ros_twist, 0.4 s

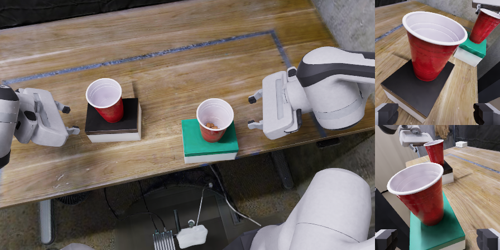R 349 -266 182, 19 78 -59, 91 -37 -19, 78. L 450 227 167, 5 -69 -72, -93 -30 23, 78. Camera -3 0 882, 45 -11 -89, -23 -97 0

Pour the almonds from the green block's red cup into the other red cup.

right_twist: {linear: {x: 0.007, y: 0.019, z: -0.066}, angular: {x: 0.26, y: -0.26, z: 0.38}}
right_gripper: {position: 0.078}
left_twist: {linear: {x: 0.046, y: -0.017, z: -0.057}, angular: {x: -0.24, y: -0.20, z: -0.45}}
left_gripper: {position: 0.078}
